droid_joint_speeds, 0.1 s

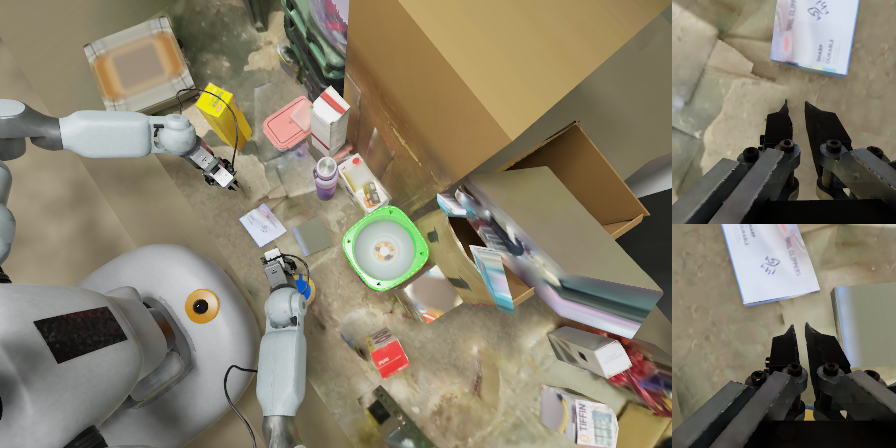R joints -34 55 -40 89 16 -31 -23, 356 18 138, 15 54 -83, 96 -26 1, 8. L joints 43 -32 20 -85 -6 15 46, 368 275 144, 11 -37 -92, -98 -20 -3, 11. Camera 434 -171 1361, 10 13 -99, 81 -59 1

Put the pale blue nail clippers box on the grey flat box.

[0.27, 0.59, -0.37, -0.90, -0.26, 0.49, -0.35, 0.95, -0.41, -0.49, 0.45, 0.56, 0.64, -0.53, 0.36, 0.94]
